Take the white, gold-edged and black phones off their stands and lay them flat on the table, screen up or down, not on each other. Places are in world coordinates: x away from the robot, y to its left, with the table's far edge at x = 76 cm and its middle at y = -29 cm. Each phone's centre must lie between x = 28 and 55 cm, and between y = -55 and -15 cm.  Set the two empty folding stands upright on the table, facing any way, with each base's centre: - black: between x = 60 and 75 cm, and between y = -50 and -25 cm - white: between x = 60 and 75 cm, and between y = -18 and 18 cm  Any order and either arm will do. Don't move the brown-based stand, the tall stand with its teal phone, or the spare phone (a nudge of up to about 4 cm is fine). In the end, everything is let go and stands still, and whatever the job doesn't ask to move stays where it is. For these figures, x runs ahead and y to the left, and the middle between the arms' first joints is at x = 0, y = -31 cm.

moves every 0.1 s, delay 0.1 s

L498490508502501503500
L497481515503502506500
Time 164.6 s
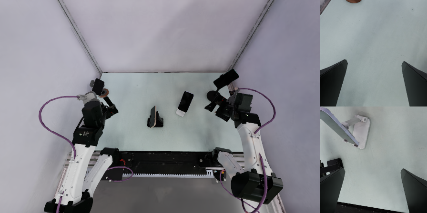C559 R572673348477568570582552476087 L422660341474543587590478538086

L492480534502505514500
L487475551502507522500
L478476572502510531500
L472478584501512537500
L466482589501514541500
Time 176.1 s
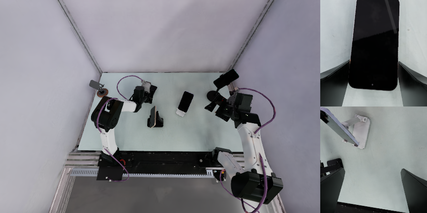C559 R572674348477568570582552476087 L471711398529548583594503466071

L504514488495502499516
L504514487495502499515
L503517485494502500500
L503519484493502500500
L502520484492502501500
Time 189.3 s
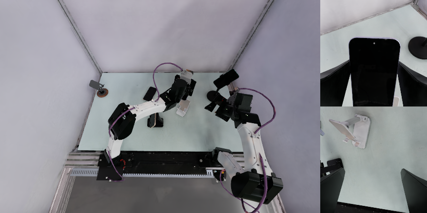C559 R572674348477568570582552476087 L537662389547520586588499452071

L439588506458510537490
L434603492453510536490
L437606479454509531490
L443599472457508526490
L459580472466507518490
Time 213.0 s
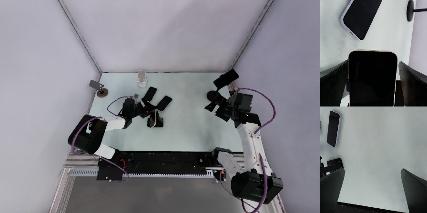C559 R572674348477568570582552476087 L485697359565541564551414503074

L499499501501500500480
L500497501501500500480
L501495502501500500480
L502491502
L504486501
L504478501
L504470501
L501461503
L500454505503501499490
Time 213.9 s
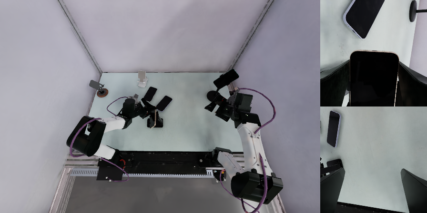C559 R572674348477568570582552476087 L484696358564544563553415506072

L499456506504501498490
L498462504504501498490
L499474502503501499490
L499479502502501499490
L500479505504501498490
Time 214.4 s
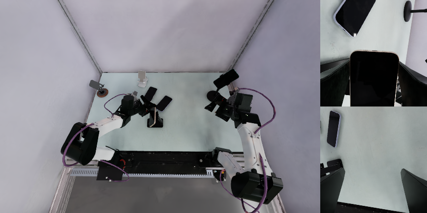C559 R572674348477568570582552476087 L484689358563545563553415507072

L501476506505501498490
L501474508506501497490
L501474508506501497490
L501475507507501497490
L502483504505502498490
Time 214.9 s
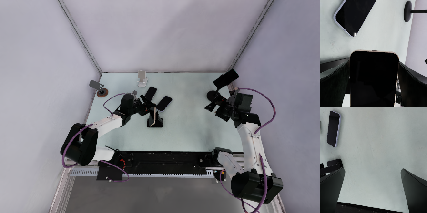C559 R572674348477568570582552476087 L484687359563544564553415506072

L502493499502502499490
L502500499
L501502499
L500502499
L500503500
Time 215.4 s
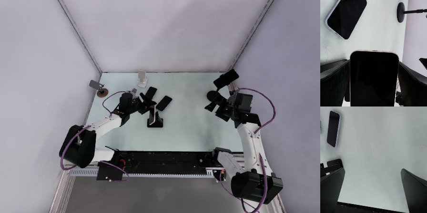C559 R572674348477568570582552476087 L484683359565541564551414502072

L500503500
L500502500
L500502500
L499503500
L500502500
L499502500
L503487505502500501490
L508472511505501502490
L516457514507503508490
L523449514509504514490
L534457513508506525490
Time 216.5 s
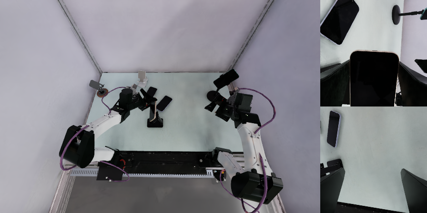C559 R572674348477568570582552476087 L487674364565538565553415497072

L541472511506508534490
L548502513505509544490
L549525514504510551490
L548550511505511554490
L546562509506512554490
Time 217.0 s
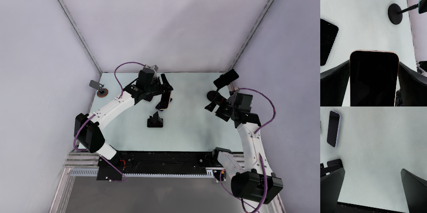C559 R572674348477568570582552476087 L511658371560551562576440475072

L538576507507511549490
L534581507507510544490
L521592504505509538490
L513597503504507533490
L504586501503504525490
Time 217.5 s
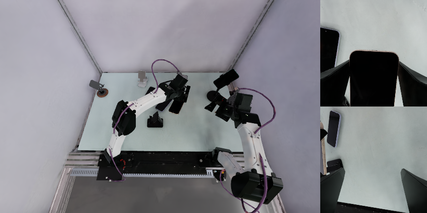C559 R572674348477568570582552476087 L531687374540574554589483457072

L502569503505503518490
L502543506506501509490
L502527506507500504490
L499520504506499503490
L496522501505499504490
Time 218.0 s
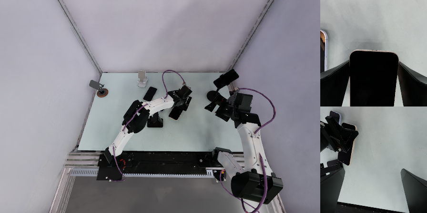C559 R572674348477568570582552476087 L533709375531579552588497453072

L495521499503499506490
L494520497502499506490
L494518497502499506490
L494515497502499506490
L494514497502499506490
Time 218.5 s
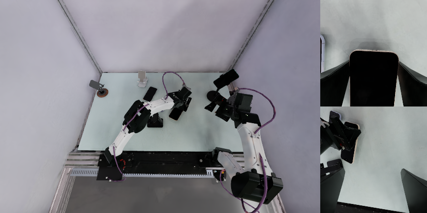C559 R572674348477568570582552476087 L534712375532578554588497453072

L493514496502499506490
L493514496502499506490
L493513496502499506490
L492513495502499506516
L493512495501499506516
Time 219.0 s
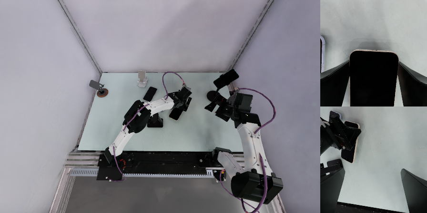C559 R572674348477568570582552476087 L533712376531578555588498453072

L495508496501499504514
L496504498
L496505499
L496504499
L498502499
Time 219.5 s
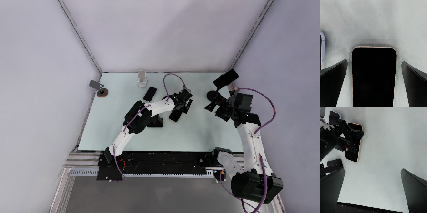C559 R572674348477568570582552476087 L532714375528578556588502453086

L499501499
L499501499
L499501499
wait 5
L499501499
hold
L505480503501501497500
L511459507504501493500
L508456504503501495500
L505455501502501496500
L496449500501504497500
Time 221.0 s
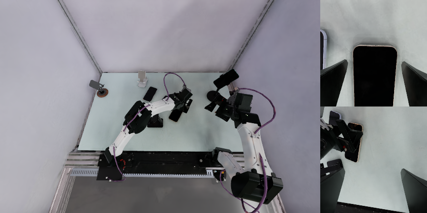C559 R572674348477568570582552476087 L532712375527579556588503453086

L488444500499507498500
L474434500497514497500
L461427504496520495500
L444424501496527493500
L432430492495533492500
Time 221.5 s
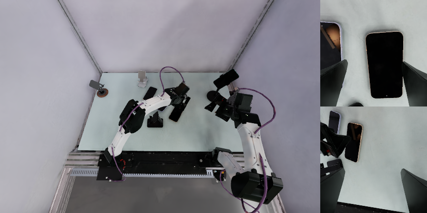C559 R572674348477568570582552476087 L524701374531583547583501444086

L430437477495539491500
L437440466497542488500
L444443455501544483500
L447444448504545478500
L452453443508545472500
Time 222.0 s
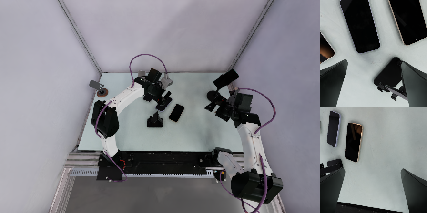C559 R572674348477568570582552476087 L494682368552581527557490418086

L458461443512544467500
L467483444515540463500
L477498447517537459500
L491513457517529459500
L503518470518522460500
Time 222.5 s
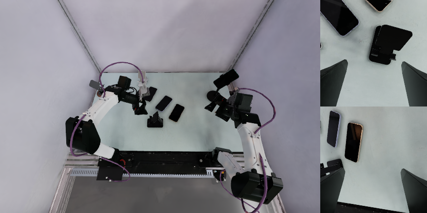C559 R572674348477568570582552476087 L473680349581558506518485403086

L514511482517515467500
L520501492517510473500
L521489501515507480500
L519485504512505484500
L514481504508504488500
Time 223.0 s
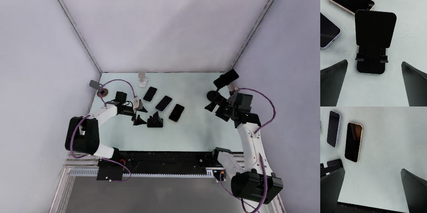C559 R572674348477568570582552476087 L475693343594535501504492400086

L511481500505504490500
L508483496502503491500
L507484494501503492500
L507485493500504492500
L507484493500504493500
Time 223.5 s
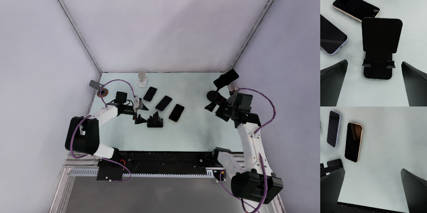C559 R572674348477568570582552476087 L476692345595532503503498400086

L506485493500504494500
L504488495501503495500
L503492497500502497500
L501497499
hold
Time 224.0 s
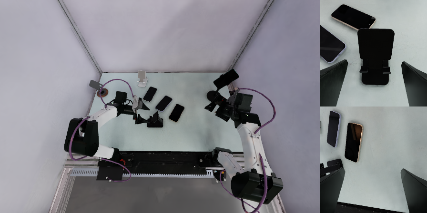C559 R572674348477568570582552476087 L478688343597526499500498400086

hold
hold
hold
hold
hold
L500501502
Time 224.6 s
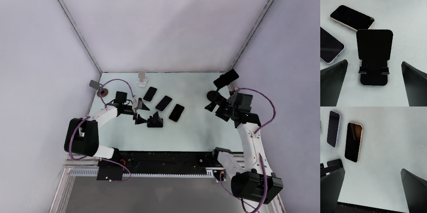C559 R572674348477568570582552476087 L478688343597526499500497400086

L500501502
L500501502
L499502502
L499502501
L499502501
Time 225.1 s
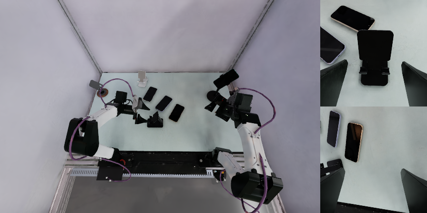C559 R572674348477568570582552476087 L478687343597526499500497400086

hold
hold
hold
L507504500
L515506499
L520509498501498500500
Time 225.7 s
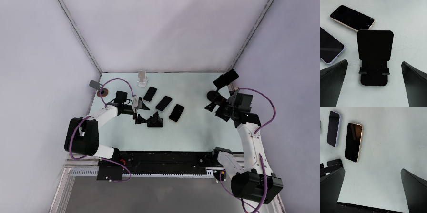C559 R572674348477568570582552476087 L479687343597526498499497400086

L520512497500497501500
L511509501500496501500
L505502505502495500500
L500501506502496500500
L499503502501496500500
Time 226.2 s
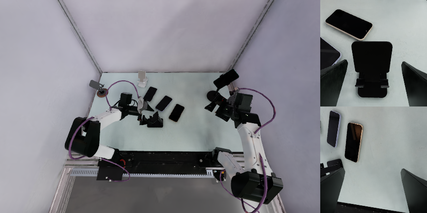C559 R572674348477568570582552476087 L485689342597526498498498400086

L499504500
L498504499
L505505499
L513504501
L519504501
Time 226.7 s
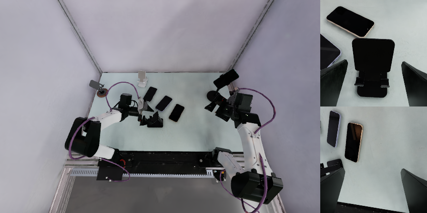C559 R572674348477568570582552476087 L485691342597526500501497400086

L521505502
L516507503
L511508504
L505506504
L502504504
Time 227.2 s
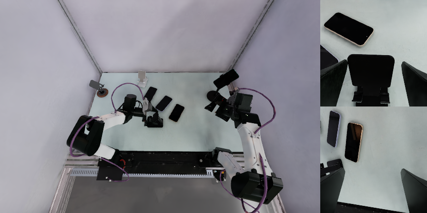C559 R572674348477568570582552476087 L492692342597526500501499400086

L501505502499499501460
L501505501499500501460
L501505501499500501469
L501505500499500501480
L501503500499500501480
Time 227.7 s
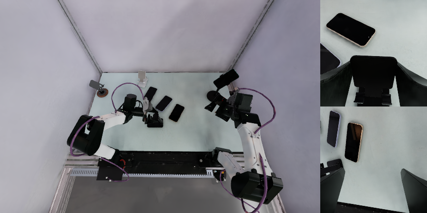C559 R572674348477568570582552476087 L492692343597525501502499400064

L500501500499500501480
L500495500
L500489500
L500482500
L500475500
L500472499
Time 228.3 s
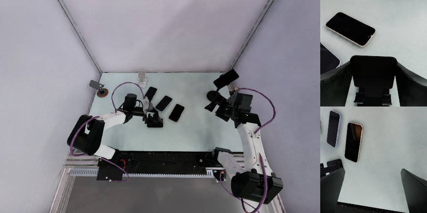C559 R572674348477568570582552476087 L492691343596527501502497400064

L501470500
L502471502504501498490
L503474503505502497490
L503477503505502497490
L503478503506502497490
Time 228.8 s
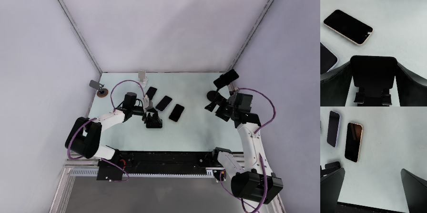C559 R572674348477568570582552476087 L491689342596529501503492400064

L503477504506502496490
L504477504507502496490
L504478504507502496490
L502484502505502497490
L501492500503502498490
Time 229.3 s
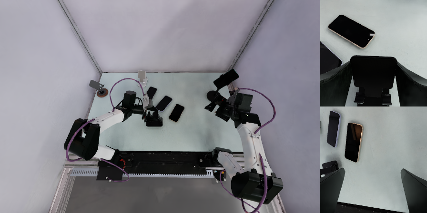C559 R572674348477568570582552476087 L492685343596528502503496400064

L501499498
L500501497
L500501497
L500502497
L500502498
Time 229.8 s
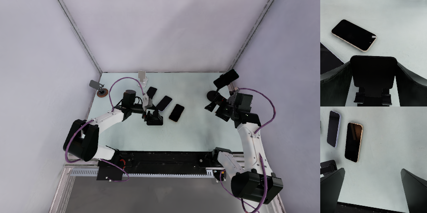C559 R572674348477568570582552476087 L492683343596526501502498400064

L500502499
L500502499
L500503499
L500503499
L500503499
L503494511501498500490
L506486523503496500490
L511483543503491502490
L514483561503486504490
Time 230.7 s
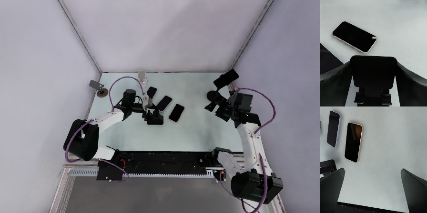C559 R572674348477568570582552476087 L493681345597525501502500400064

L515488579501479507490
L514494589499474508490
L512495597498470508490
L511496600498467507490
L508496602498465505490
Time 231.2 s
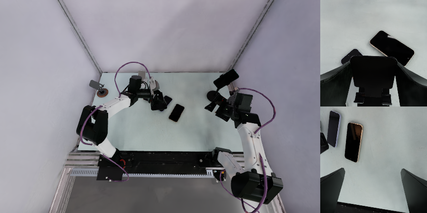C559 R572674348477568570582552476087 L500676373593530520520504402064

L507497602498464504490
L504498603499462502490
L502499604499460500490
L498500604500457498490
L495500604501455495490
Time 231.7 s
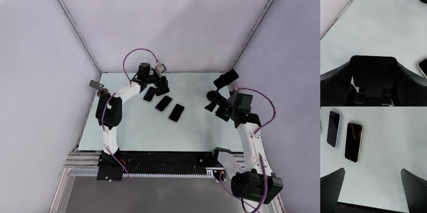C559 R572674348477568570582552476087 L505676409580533551552504415064

L489508595502455494490
L485515585502455492490
L481527564501461493490
L481533548501467494490
L483527531502476495490
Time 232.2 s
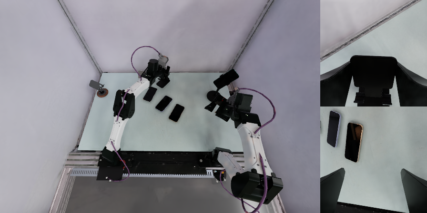C559 R572674348477568570582552476087 L505686437554533578582501443064

L487512523506483495490
L490506517506487496490
L491509513505489497490
L491510511504490497490
L491510509503491498490
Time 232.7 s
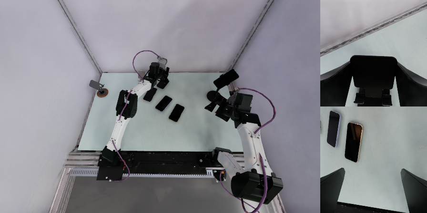C559 R572674348477568570582552476087 L504692441546530583587500451064

L491511509502492498490
L491511508501492499490
L492512508501492499490
L492512508501492499490
L492511508501492499490
L491511508501492499490
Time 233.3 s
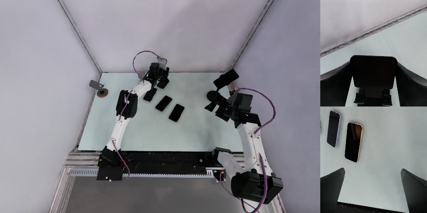C559 R572674348477568570582552476087 L504692442546529584588500452064

L491511507501492499524
L492510507501493499524
L492509504500494500522
L494507502499496501500
L496504500
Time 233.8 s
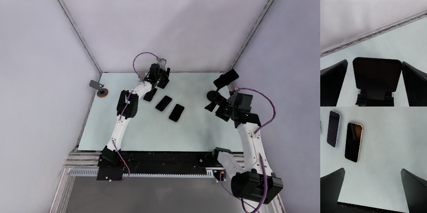C559 R572674348477568570582552476087 L502694444542527587590500457086

hold
hold
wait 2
L499485496501501499500
L498469493504501498500
L495466486504501498500
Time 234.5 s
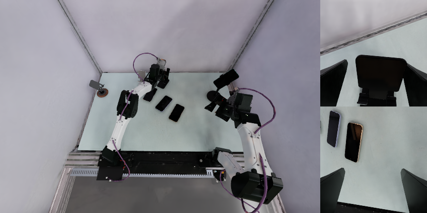C559 R572674348477568570582552476087 L501695443540528587591500459086

L493455481505501497500
L489437477508501496500
L487426475511501495500
L478422474512499494500
L470424474511498495500
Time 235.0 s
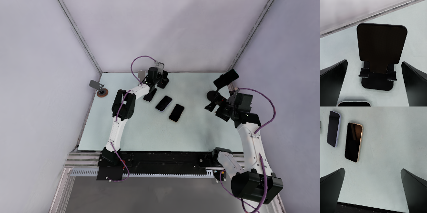C559 R572674348477568570582552476087 L497695433539534586591500459086

L456425475510495495500
L446426475508494496500
L431428474508491496500
L424430472507489497500
L424439463506489498500
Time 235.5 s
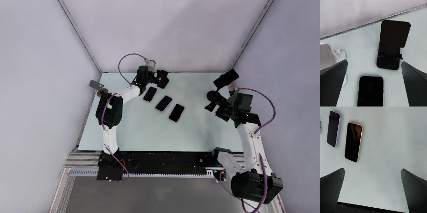C559 R572674348477568570582552476087 L481677421534529590594500465086

L429447457504490498500
L438461455503491499500
L445471457501492499500
L460491469498494500500
L472509479495496501500
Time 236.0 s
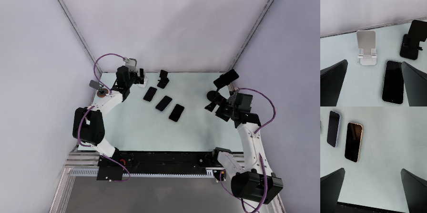C559 R572674348477568570582552476087 L456661406522523595597500477086

L484512489495497501500
L490510493495499501500
L493500495
L494495497
L494494497
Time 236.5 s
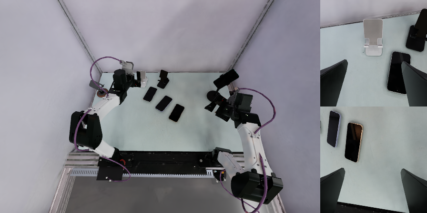C559 R572674348477568570582552476087 L452665403519528594598500480086

L494494498
L495493498
L497492498
L499491498
L501492499
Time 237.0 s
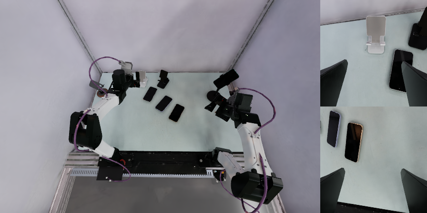C559 R572674348477568570582552476087 L450666402518529594598500481086

L501494500
L501498501
L502499501
hold
hold
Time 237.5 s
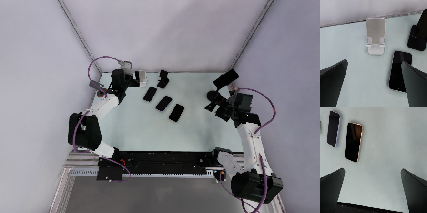C559 R572674348477568570582552476087 L450664402518528594598500481086

hold
hold
hold
hold
hold
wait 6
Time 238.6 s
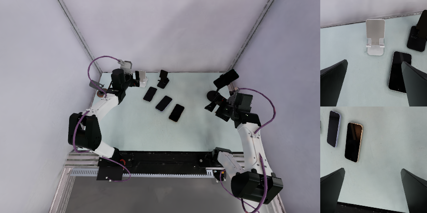C559 R572674348477568570582552476087 L451663402519528594598499481086

done
